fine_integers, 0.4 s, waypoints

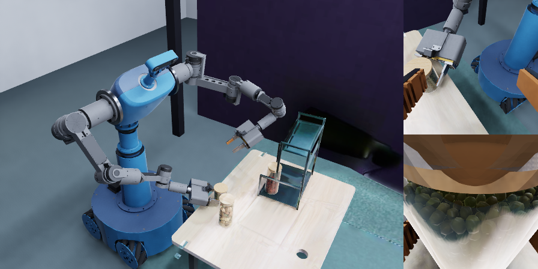R 585 57 25, 72 63 -30, 66 -75 0, 68. L 533 221 213, -43 -75 -50, -87 50 0, 68. Base. Camera 1313 -964 1249, -52 64 -56, 77 63 0
58508,5739,2514,-21017,-7949,-15421,6800,53339,22079,21328,10795,-18702,6293,6800,0,0,0

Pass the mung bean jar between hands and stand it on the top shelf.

58477,5842,2512,-21020,-7951,-15423,6615,53320,22102,21306,10807,-18701,6274,6800,-1,0,3
